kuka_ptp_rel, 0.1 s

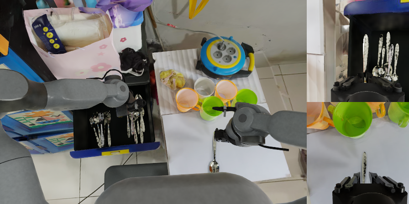R joints 90 38 -151 133 161 -16 36, 279 -279 69, 6 4 -100, -14 -99 -5, 24. L joints 144 70 -73 -91 10 -11 27, 456 18 -46, 6 -29 -96, -8 95 -29, 7. Camera 102 -17 976, 36 -2 -93, -6 -100 0

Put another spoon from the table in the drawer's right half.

R: GRIP(23.7)
L: PTP_REL {A1 4.22, A2 2.41, A3 1.33, A4 5.62, A5 2.04, A6 -1.47, A7 -2.49}
L: GRIP(0.0)
